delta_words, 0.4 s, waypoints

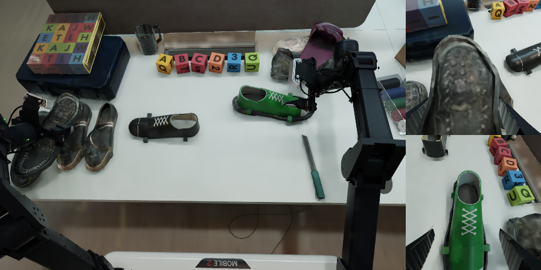R 219 735 535, -72 66 24, 18 -16 97, 86. L -472 706 428, 30 67 68, 92 -1 -40, 87. Camera 853, -6 88 47, 100 6 0

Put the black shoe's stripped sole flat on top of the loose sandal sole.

R left 6 down 9 away 2 tipnear 1 open 1 L left 142 down 34 away 25 tipnear 1 ccw 21 close 41
